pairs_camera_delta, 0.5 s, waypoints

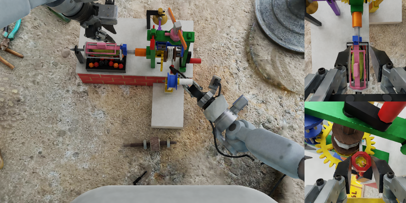R 66 -101 1079, -71 -69 14, 21 -2 98, 28. L -109 -180 957, 40 24 89, -4 97 -24, 27. Camera 1201, 0 -26 -97

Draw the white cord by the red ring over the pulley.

R: position x=-4 y=+9 z=-9 rotation rx=-1.7 ry=-2.4 rz=-2.1 grip=-28 | L: rotation rx=-0.1 ry=+0.0 rz=+0.0 grip=+1
